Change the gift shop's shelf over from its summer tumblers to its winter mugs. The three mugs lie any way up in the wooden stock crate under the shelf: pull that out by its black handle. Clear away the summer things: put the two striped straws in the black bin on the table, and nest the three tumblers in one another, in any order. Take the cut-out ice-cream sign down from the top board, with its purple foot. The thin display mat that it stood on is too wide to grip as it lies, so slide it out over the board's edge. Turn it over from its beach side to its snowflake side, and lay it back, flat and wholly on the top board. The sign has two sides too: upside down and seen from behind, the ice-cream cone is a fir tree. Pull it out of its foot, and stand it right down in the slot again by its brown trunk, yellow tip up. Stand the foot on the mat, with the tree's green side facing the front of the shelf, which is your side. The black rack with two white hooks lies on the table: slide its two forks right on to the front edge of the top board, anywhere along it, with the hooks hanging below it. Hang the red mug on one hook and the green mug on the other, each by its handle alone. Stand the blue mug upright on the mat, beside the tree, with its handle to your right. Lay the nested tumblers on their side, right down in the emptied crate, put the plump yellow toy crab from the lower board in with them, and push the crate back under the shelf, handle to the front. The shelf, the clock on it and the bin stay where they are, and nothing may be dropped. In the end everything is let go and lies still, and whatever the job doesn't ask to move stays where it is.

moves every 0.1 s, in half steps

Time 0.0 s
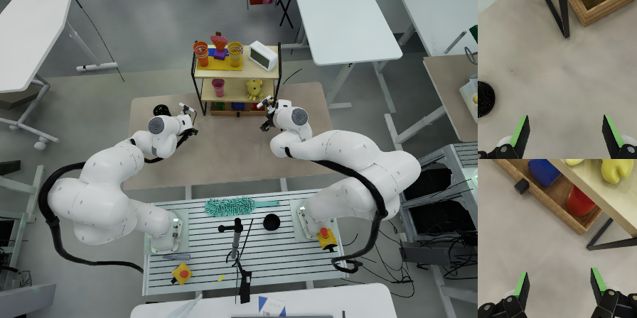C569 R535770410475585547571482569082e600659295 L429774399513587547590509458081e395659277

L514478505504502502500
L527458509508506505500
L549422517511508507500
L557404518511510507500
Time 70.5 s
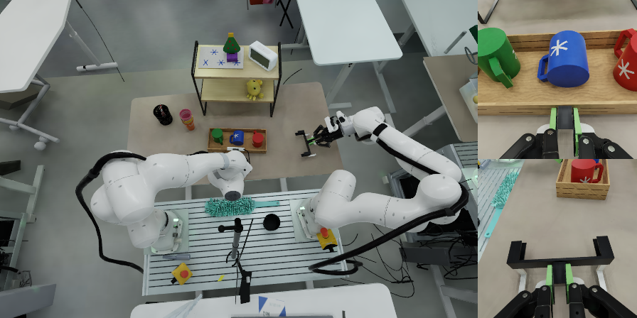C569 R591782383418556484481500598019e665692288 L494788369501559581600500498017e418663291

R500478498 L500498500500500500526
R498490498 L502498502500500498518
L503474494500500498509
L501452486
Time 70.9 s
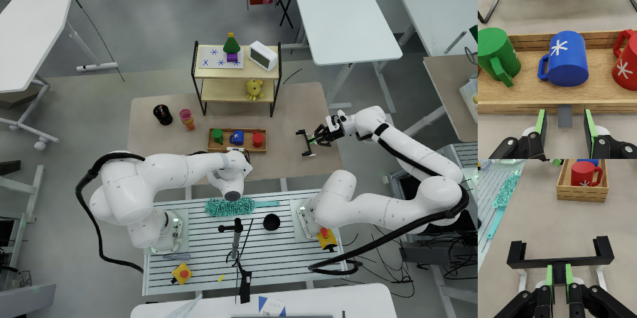C569 R591780382418555484481500598019e665691287 L494788369501559581600500499044e417663290

L504436484486488495500
L505440490473472491500
L523454512461464488500
L534466527457464486500
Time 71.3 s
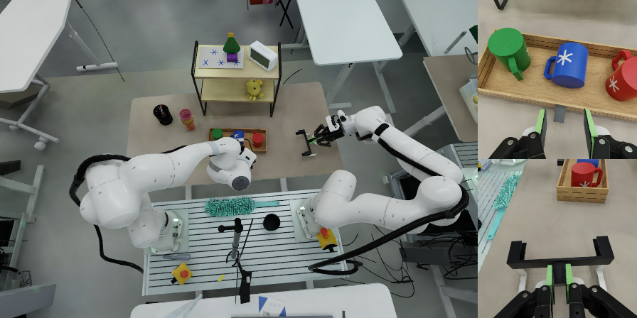C569 R591779382418555484481500598019e665692286 L496775367492574567598493519044e409661287

L542480538455466484534
L548482543454470481534
L554484547454474481530
L556486548454476481521
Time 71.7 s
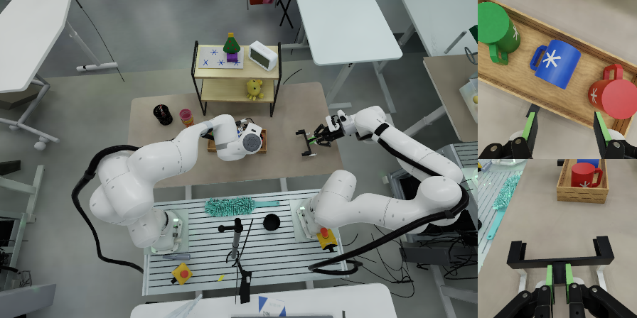C569 R591779382418555484481500598019e665692286 L505771376493593537590490543069e417664294

L559490552454478481513
L561494550452482479500
L559500550452488479500
L558506548452492481500
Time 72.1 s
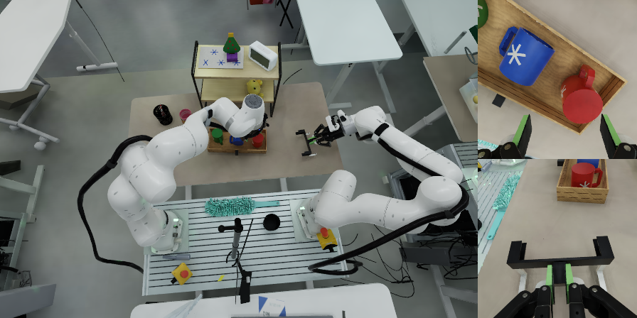C569 R591779382418555484481500598019e665692286 L515770385503600507583493556077e427670304

L543512528461496486500
L527514517471498491500
L510506503488500497500
hold
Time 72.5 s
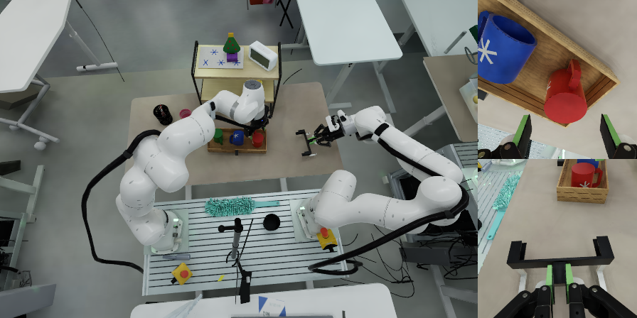C569 R591779382418555484481500598019e665692286 L522773388510598486581500558077e433678314

hold
hold
L496502504
hold
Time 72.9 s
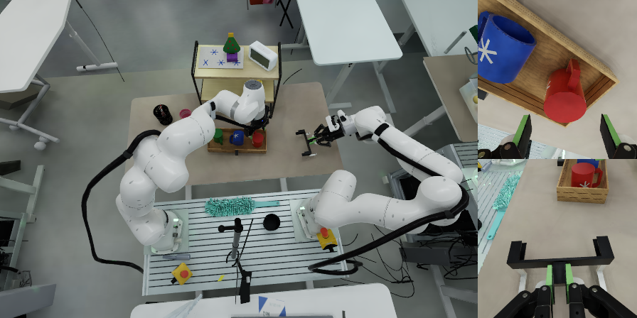C569 R591779382418555484481500598019e665692286 L521773388510599486581500558077e433678314

hold
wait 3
L502520498
L504540496500498500500
L507552495
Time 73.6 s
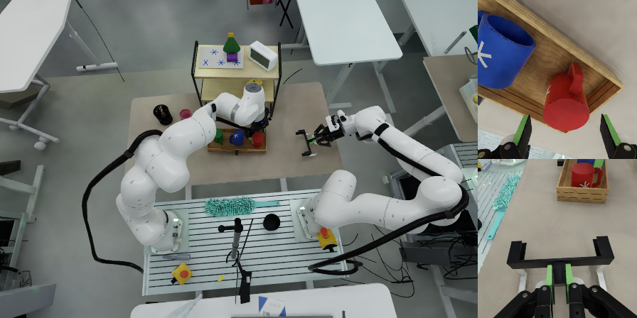C569 R591779382418555484481500598019e665692286 L522778388510599487581500559077e434678314

L509548495500496498500
L506530497
L504522496
L504510498498500500460
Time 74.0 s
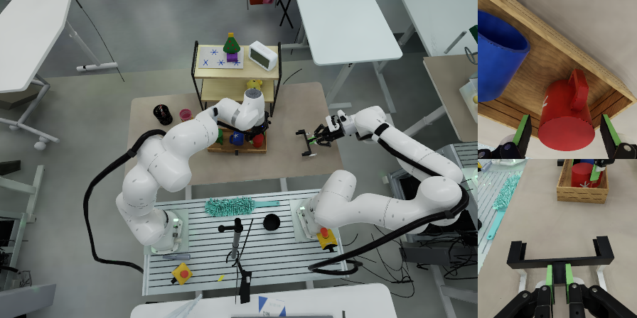C569 R591779382418555484481500598019e665692286 L522784387510599487580500560076e435680315

L504502500498500500460
L502498500498500500460
L500500500498500500460
L500502500500500500460
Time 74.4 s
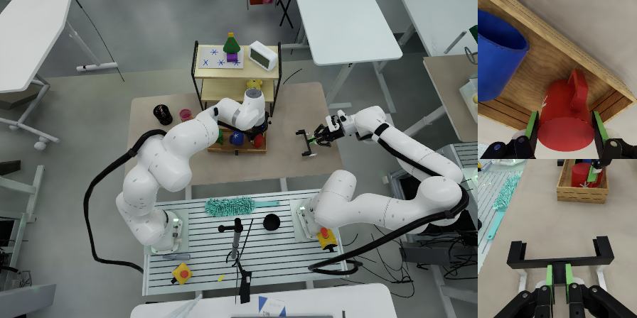C569 R591779382418555484481500598019e664691286 L522784387510599487580500560061e435680315

L502502500500500498460
R483484504480514498490 L502474500500500498460
R465468509462526496490 L500448500
R430440517447538487490 L496408498498500496490
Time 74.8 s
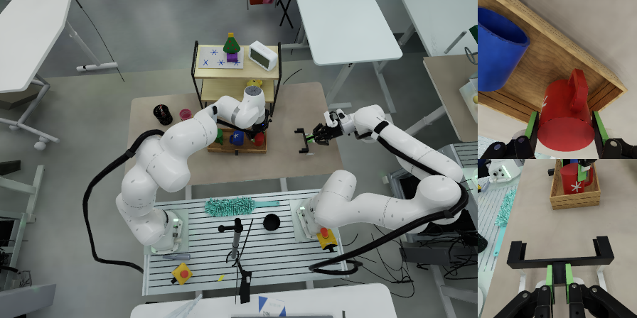C569 R586774383417553485494519598019e661688287 L523777387512598487580498560061e433678314

R407422523440546480490 L492394499499498494490
R395414524446548475490 L453408507500492476490
R399420524455548471490 L416426514502486458490
R401420527467546469490 L377452520507486450490
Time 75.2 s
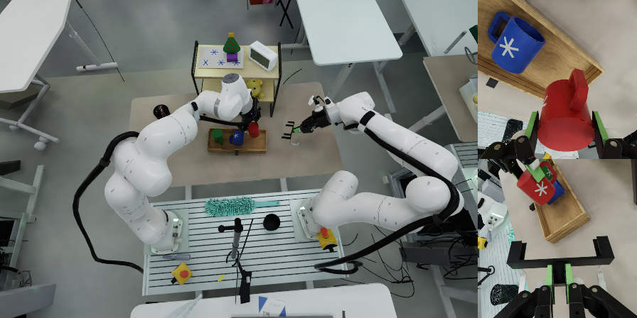C569 R565757389423563491532551580019e648675287 L511759391532594490574482565061e419668306

R397422526473542467490 L378462516512490455490
R395424528483542466490 L390472517520494458490
R398424532491542465490 L385478523524496458490
R396426532503542466490 L377480522530500457490
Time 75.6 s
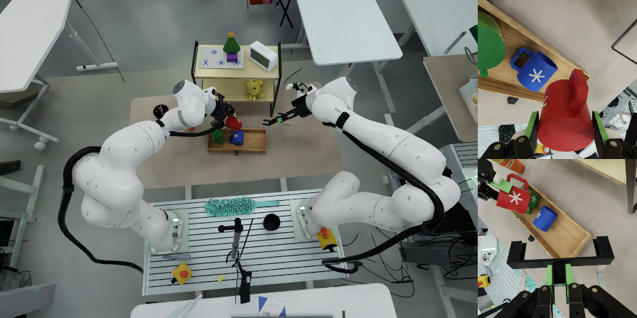C569 R543741394439579505566547559019e634667285 L486753396559580504561452563061e402661292

R398430534509542465490 L383478523536504457490
R398432536521544468490 L420486516531504467490
R400432538529544469490 L453494507522506476490
R406438537537544475490 L490496503511504487490
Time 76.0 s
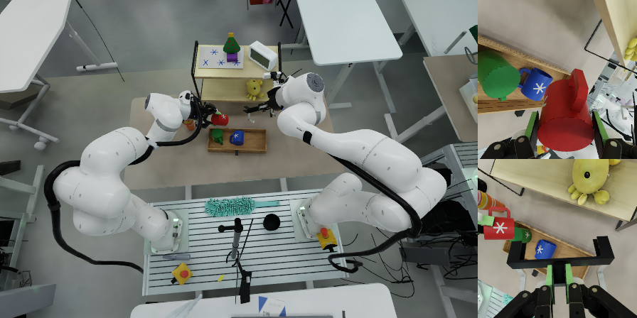C569 R524729400460587529587525543019e619662284 L471750399574565516551430550061e394660285

R414444538540542478490 L496496502505500494490
R422450539546540484490
R424454537548540487490 L504496498
R432460538551540493490
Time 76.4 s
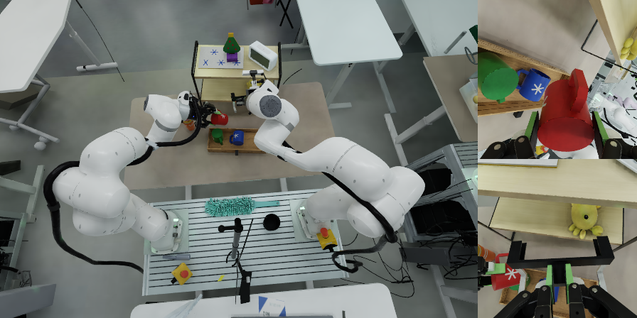C569 R508719407484576563598504520019e601661281 L471750399576563517549428549061e394660285

R438460540553538497490
R458472534542528500490
R475484526532520501490
R490490515516508500490
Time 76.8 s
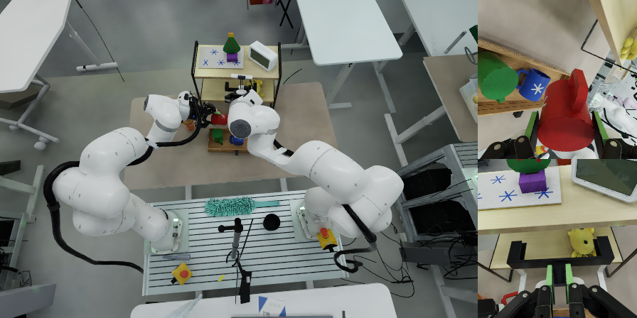C569 R499714413501554584600500499019e587662281 L471750399576563517549428549061e394660285

R493492505506502501490
R496494502
R496494502
R496498500
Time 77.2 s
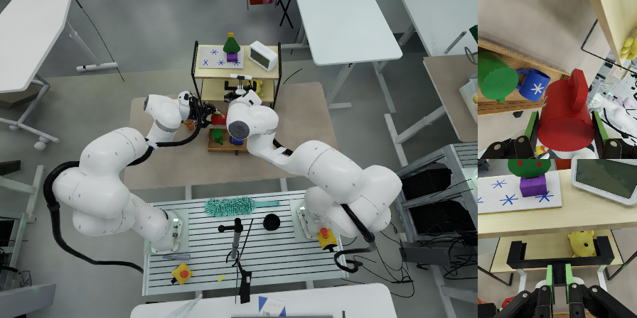C569 R499713413501553585600501498019e586662281 L471750399576563517549428549061e394660285

R496498500
hold
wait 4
R499500510502498498490
R496502520
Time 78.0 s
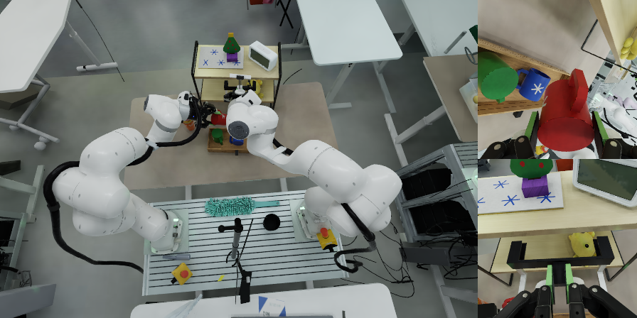C569 R499713414501552585600500499019e586661282 L471750399576563517549428549061e394660285

R497504526
R497502526
R499496514
R497494506
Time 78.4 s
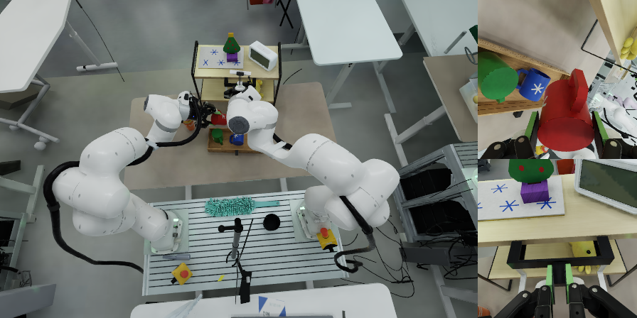C569 R498713419501552585600500499019e586661286 L471750399576563517549428549061e394660285

R499496512
R500498522
R499498530
R497500526
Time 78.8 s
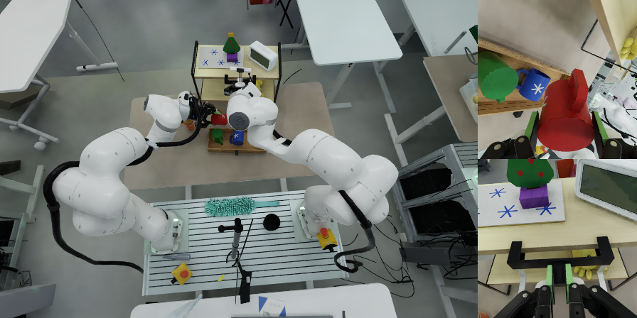C569 R499713423501552585600500499019e585661289 L471750399576563517549428549061e394660285

R498500518
R499500510
R497498510
R497500512
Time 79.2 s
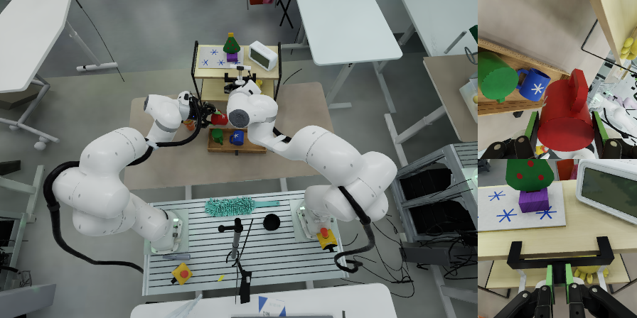C569 R498713425501552585600500499019e585660292 L471750399576563517549428549061e394660285

R498500516
R500500516
R499498510
R498500504
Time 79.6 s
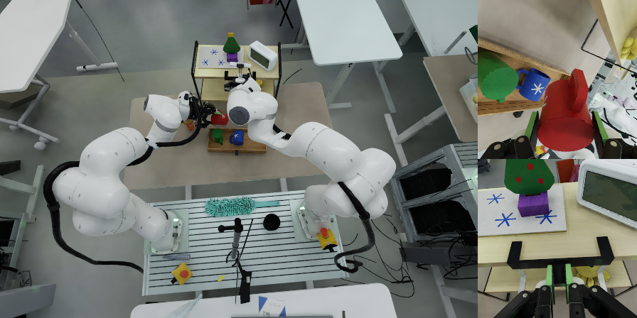C569 R499713428501552585600500499019e585660294 L471750399576563517549428549061e394660285

hold
hold
hold
R500500500502500500515
R500498500502500500515
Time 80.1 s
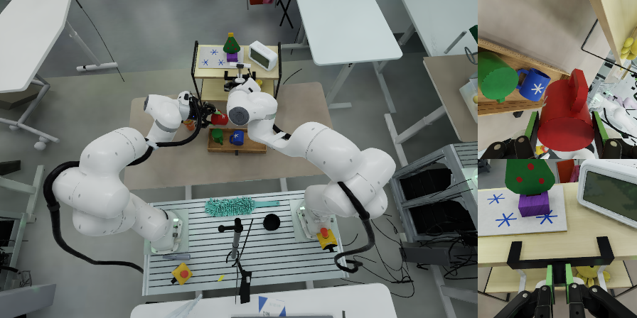C569 R498713428501552585600500499019e585660294 L471750399576563517549428549060e394660285

R500498500500500500515
R500500500500500500508
R499494472
R499488444
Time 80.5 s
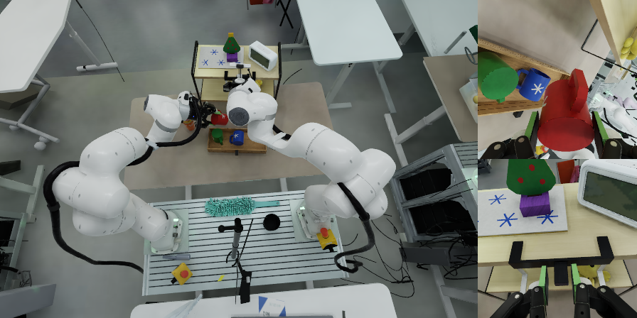C569 R498713427501552586600500499034e585660294 L471750399576563517549428549060e394660285

R500494416501476474500
R505508408501452448500
R506542420500440438500
R507558430503436432500
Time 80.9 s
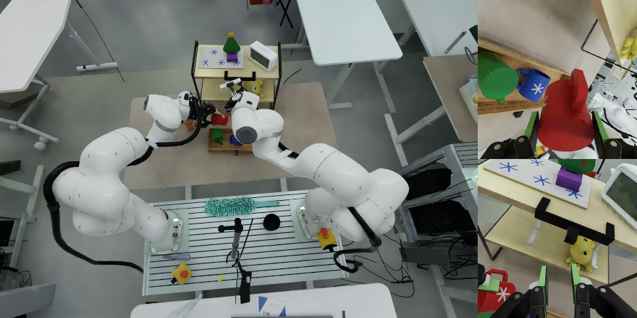C569 R497714410492551586591468527034e590662279 L471750399576563517549428549060e394660285

R502574436503436430540 L500498500518508504490
R504574438503436432540 L502494500536514505490
R504578442503436432540 L508482501556520507490
R505582446503434432532 L512474501571524511490
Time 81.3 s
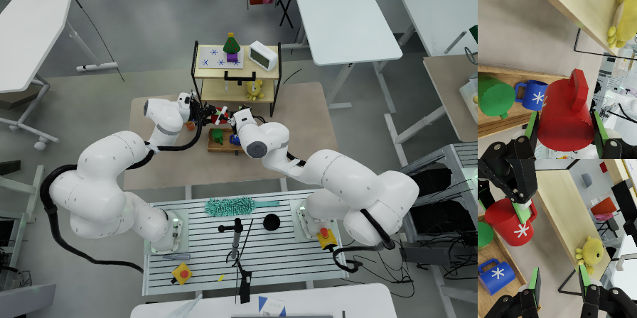C569 R497732395479558579533428561059e598661277 L472747399575560527558420518060e392659282

R505584452503436432523 L515466508577528512490
R500588454503436432515 L517464512577530512490
R498590460503436430506 L518460524575532513490
R500592464501436430500 L519454532577532514490
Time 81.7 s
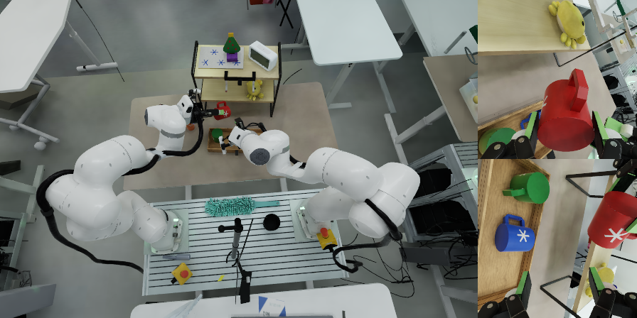C569 R498751386476568569463428558078e600660283 L475739402577549540563433460060e390659279

R501592472501436430500 L518456538573532511490
R499552486500464462500 L511478529546520506490
R499552488502464462500 L510478537546524506490
R497566490506444442500 L511480533547526511490
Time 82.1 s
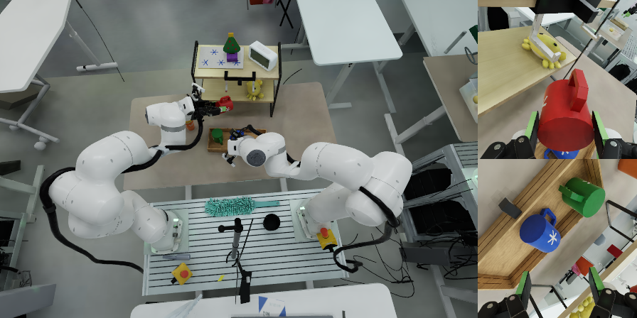C569 R498762382479574564427445540078e598659290 L478734407581541542557457430060e391659282

R497598486501436428500 L506480537540522504490
R493566507501452446500 L500502518520510504490
R495536512502466462500 L503500506506502499490
R497512506502482482500
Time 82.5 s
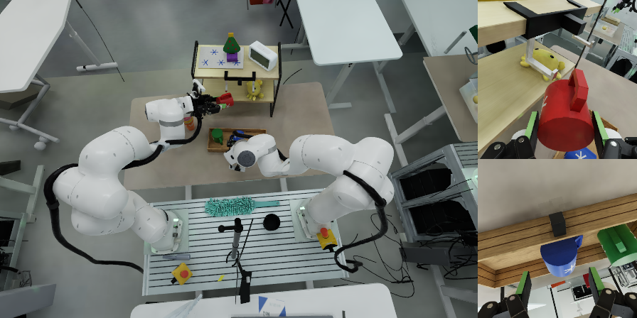C569 R497778381489580558402482505078e589659301 L478732411584535541551471419060e393660285

R500504502
hold
hold
hold
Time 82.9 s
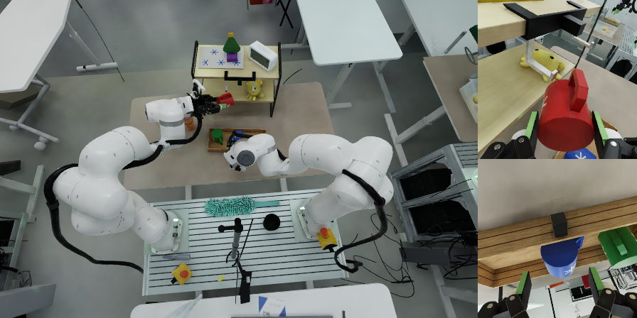C569 R497778382489580558402483505078e589659302 L478731411584535541551471419060e393660285

hold
hold
R499520514 L499500512
R495542530 L500502524500496498490
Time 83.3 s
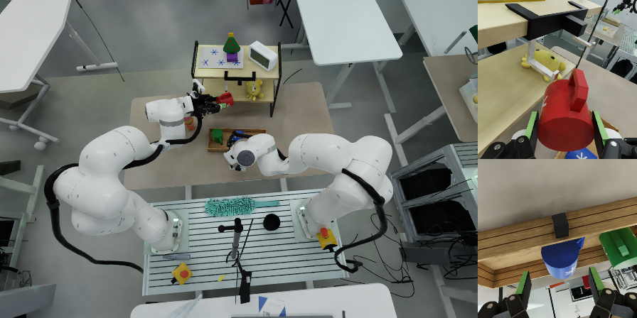C569 R497780383489581558402483505078e588660304 L478732413584534542552471419060e394660286

R490554541 L500500536
R486548541502502500500 L502500538
R490526525 L502496538
R495518514 L500498538
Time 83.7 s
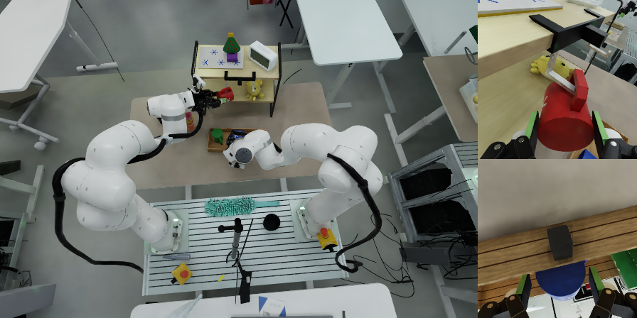C569 R496788389490580559402483506078e581662313 L478731419584534543553471420060e397660290

R497508508500500502460 L502502524
R499502506500500502460 L501508514
R498500502500498500460 L499510506
R498500500500498500460 L499510510
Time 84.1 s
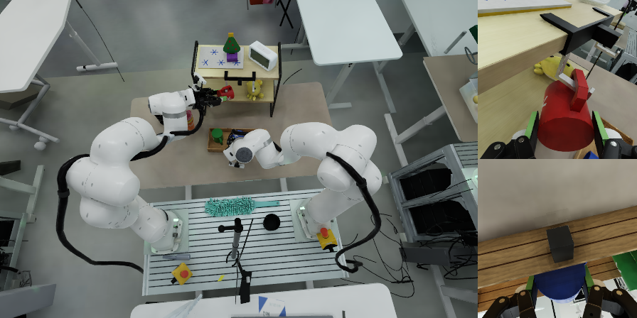C569 R496789390489581558402483505060e581662314 L478733423584534543553471420060e399661294

R498500500500500500460 L501504508
R498502502500500500460 L502500504
R500502502500500500460
hold
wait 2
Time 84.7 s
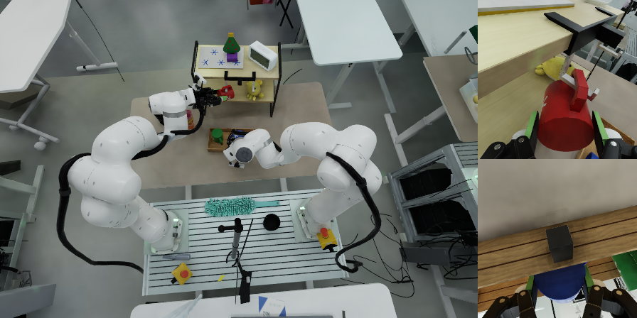C569 R496789390489580558402483505060e581662313 L478734424584534543552471420060e400661295

R500474500 L500498500500500500519
R500446500 L500498500500500500519
R500408498507498491490 L500500500500500500519
R505396494512496483490 L500502498500500500512
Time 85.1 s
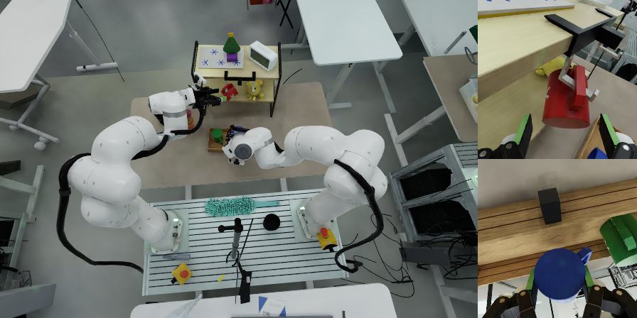C569 R495777391491579561401486503060e585661308 L478733424584534543552471420078e399661294

R505414492522494462490 L485496490
R506430501532490445490 L470488483
R504440502538490437490 L460484480
R498434504538488441490 L464486478
